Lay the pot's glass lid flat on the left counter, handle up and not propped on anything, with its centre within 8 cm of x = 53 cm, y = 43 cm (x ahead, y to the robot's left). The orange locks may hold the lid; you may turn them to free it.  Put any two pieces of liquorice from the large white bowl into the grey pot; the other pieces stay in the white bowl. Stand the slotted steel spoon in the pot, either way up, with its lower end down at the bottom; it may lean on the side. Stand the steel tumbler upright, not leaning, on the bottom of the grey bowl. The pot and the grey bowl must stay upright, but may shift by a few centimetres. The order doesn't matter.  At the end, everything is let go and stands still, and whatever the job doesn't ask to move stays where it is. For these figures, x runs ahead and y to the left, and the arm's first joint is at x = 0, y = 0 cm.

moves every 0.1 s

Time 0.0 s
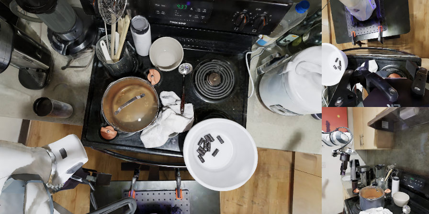C584 R454639214522594473404526511084e488549127

R490504510501499501461
R479509519502498502461
R470513528503497504464
R464515533503497504474
R461515536503498504482
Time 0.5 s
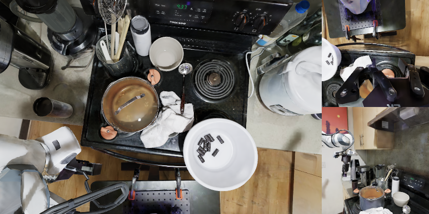C584 R447643221519596477403522509050e487548132

R469511530503499503491
R469510531503499502500
R468510532503499502500
R465511535504498502500
R471509530503499502500
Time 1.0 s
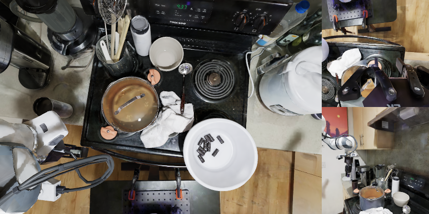C584 R436648231515597482402516507045e485548144

R470510531503499502500
R469511533504499502500
R465512536505498503500
R471510530504499502500
R469510530503499502500
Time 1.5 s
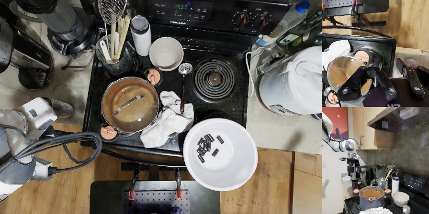C584 R426653241511598486401512504045e483550155

R468511533503499502500
R464512536504498503500
R470510531503499502500
R469511531503499503500
R468511533504499503500
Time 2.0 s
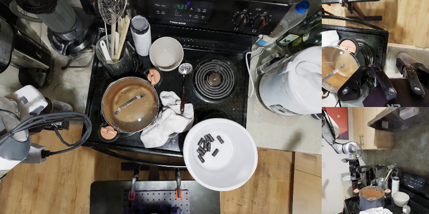C584 R416657250508599490400508502045e481554166

R464512536505499503500
R470510530504499502500
R469511531503499503500
R470510530503499503500
R471509531503499503500
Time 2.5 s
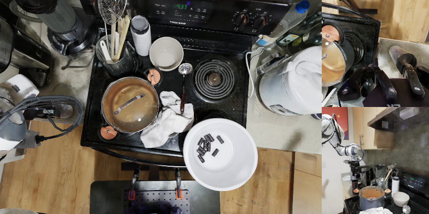C584 R405661260504600495400504499045e478559176

R474508528503499502500
R477507524503500502500
R481505521503500501500
R485504518
R488502516
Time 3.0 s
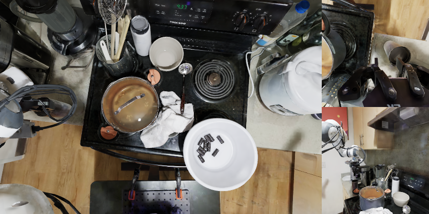C584 R399664266501600497400501497045e475564182

R490501515502501501500
R491501514
R492501514
R492502513503501500500
R493501511
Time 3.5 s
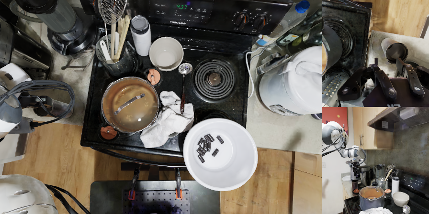C584 R396665269499600498400499496045e474566185

R495501509
R498499507
R499498507
R500498507
R500498506
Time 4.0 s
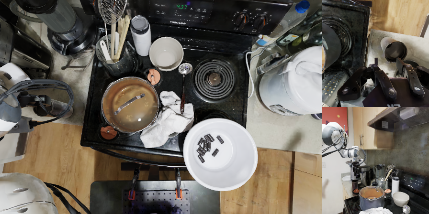C584 R395665270500600499400499497045e474566185

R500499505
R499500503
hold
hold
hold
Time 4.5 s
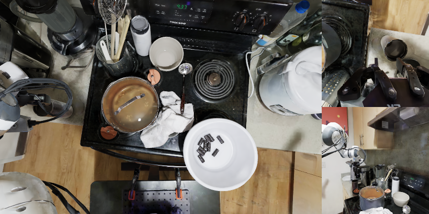C584 R395665271500600500400500498045e473567186

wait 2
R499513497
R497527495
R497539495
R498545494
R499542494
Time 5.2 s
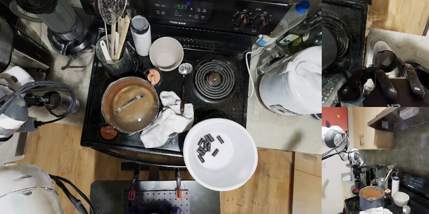C584 R393675271500600499400500498045e472569188

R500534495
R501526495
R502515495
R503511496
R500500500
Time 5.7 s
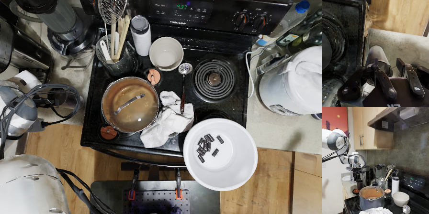C584 R392683270500600499400500498045e471572191

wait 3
R501491500
R501482501
R508477505
R516475507
R526480508
R532486510
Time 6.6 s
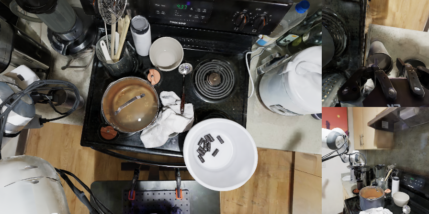C584 R394678275500600502400500499045e472571190

R535491511497498500500
R535495510497498500500
R530503506496498500500
R524510503496498500500
R515510497496497501500
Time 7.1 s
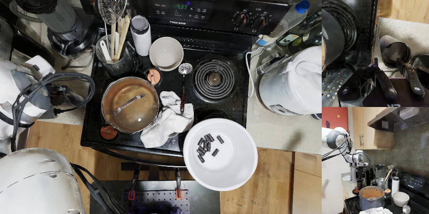C584 R405678281501600502400501500045e475571192

R508515493497497501500
R504518491497497501500
R502518492498498502500
R502516493498498502500
R502514495499498502500
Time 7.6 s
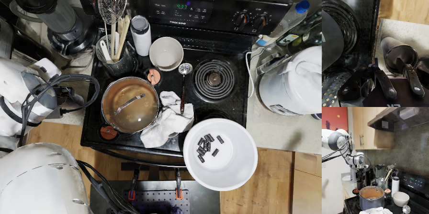C584 R406684281501600500400501499045e475573193

R503511495
R503510495
R503510495
R503510495
R503509495
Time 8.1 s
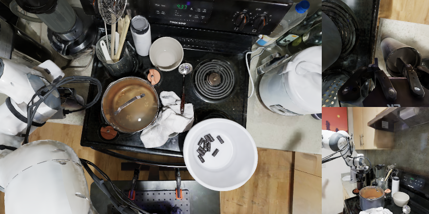C584 R406688280500600500400500499045e475574194

R503507496
R503504496
R503502496
R503501496
R503500496
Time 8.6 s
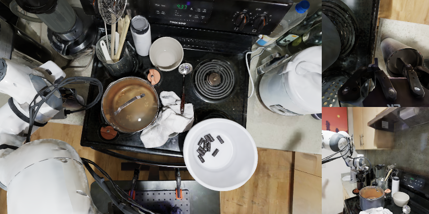C584 R406689280500600500400500499045e475574195

R503500496
R503499497
R503498498
R503497498
R502496498
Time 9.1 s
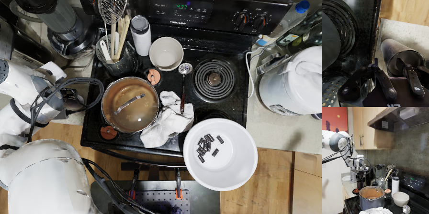C584 R406690280500600500400500497045e475574195

R502496498
R501497498
R500499498
hold
hold
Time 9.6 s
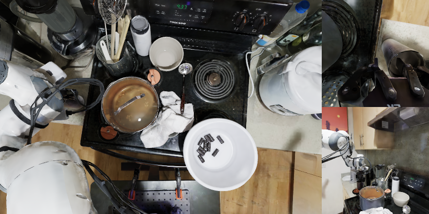C584 R407689279500600500400500497045e475573194

R498501500
hold
hold
hold
hold
R499500501500500500460
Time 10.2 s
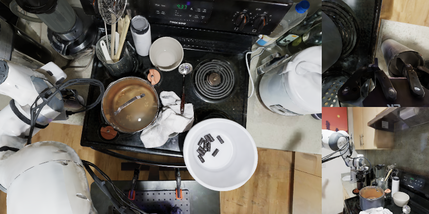C584 R407689279500600500400500498043e475573194

R499500501500500500460
R499500501500500500460
R499500501500500500467
R499500501500500500476
R499500501500500500485
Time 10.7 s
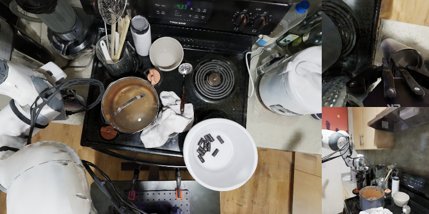C584 R407689279499600500400499498008e475573194

R500501500499500499493
R500501500499500499493
R500501500499500499493
hold
hold
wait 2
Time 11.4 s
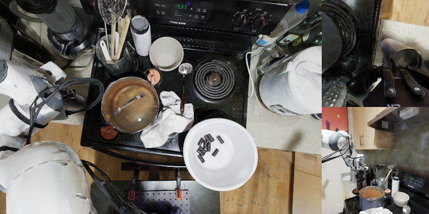C584 R407689279500600499400500498007e475573194

R500488500
R500475500
R499452501
R498432501
R499416500
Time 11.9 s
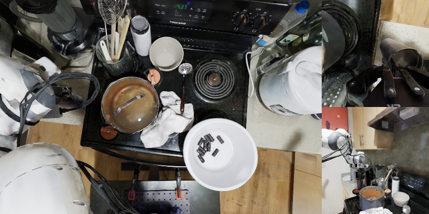C584 R406679280501600497400501498007e475572192

R501408499
R504408498
R506411498
R513415500502501502493
R520419502501502502493
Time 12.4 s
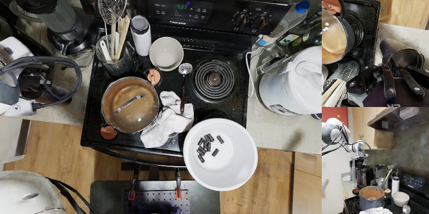C584 R408649280501600498400501498007e477565185

R533426505501504502493
R544432507501506502493
R549448508502507502493
R550461507502507501493
R549472506502507501493
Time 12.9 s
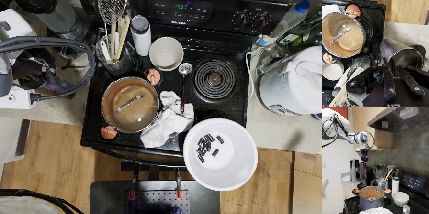C584 R423629283500600498400500506007e482561180

R534481502501505501493
R535486502501505501493
R538489501502505501493
R545490502502506501493
R538491500502505501493
